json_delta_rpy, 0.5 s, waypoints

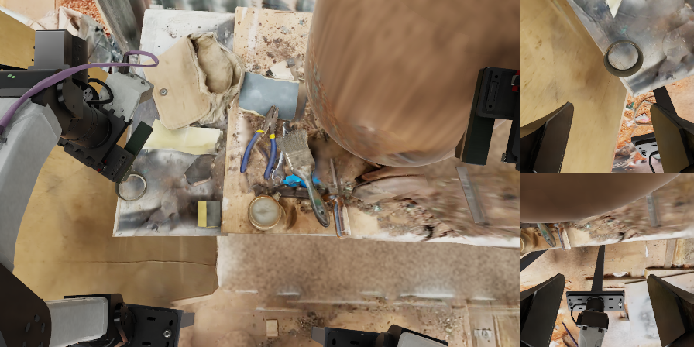R 268 -275 319, 46 0 -89, -2 -100 0, 87. L 266 278 123, 19 -6 -98, -44 -90 -3, 81. Camera 55 1 778, 32 2 -95, 11 -99 1

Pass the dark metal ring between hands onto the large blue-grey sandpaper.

{"left": {"position": {"x": -16.0, "y": -5.8, "z": -44.9}, "rotation": {"roll": -0.9, "pitch": 2.4, "yaw": -9.5}, "grip": 0.92}}
